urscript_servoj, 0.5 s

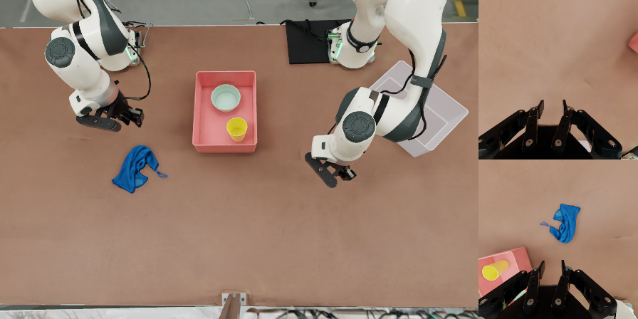R joints 26 -12 -3 -144 6 135 33, 409 -329 212, 2 8 -100, -24 -97 -8, 42. L joints -15 18 -6 -115 11 129 26, 555 344 145, -2 12 -99, -82 -57 -5, 47. Camera 834 43 1081, -32 -2 -95, 0 100 -2
servoj([0.4560, -0.2160, -0.0567, -2.5211, 0.1027, 2.3562, 0.5752]) # right
rq_move(134) # right
servoj([-0.2702, 0.3226, -0.1084, -2.0136, 0.1954, 2.2578, 0.4594]) # left
rq_move(122) # left

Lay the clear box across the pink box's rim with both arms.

servoj([0.0015, 0.2031, 0.0704, -2.1724, 0.0839, 2.2923, 0.9340]) # left
rq_move(123) # left
